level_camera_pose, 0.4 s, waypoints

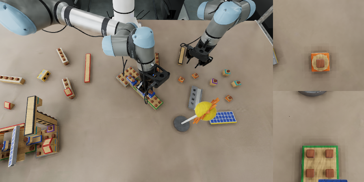R 96 597 291, 18 96 -20, -73 0 -68, 32. L 356 577 461, 0 100 0, -80 0 60, 50. Camera 697, 5 90 43, 100 -5 0
R524649323518596480427500432032 L589644365500600500420500560050

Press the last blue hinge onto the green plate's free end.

R533654313518596480427500432000
